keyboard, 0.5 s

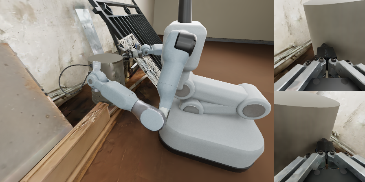R -188 392 1121, -92 25 -29, -34 -21 91, 0. L -305 388 849, -34 26 90, 94 16 31, 0. Camera 860, 0 55 84, 100 0 0

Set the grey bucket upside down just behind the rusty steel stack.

R> a71 w6 i1 e3 L> a71 w11 k1 q3
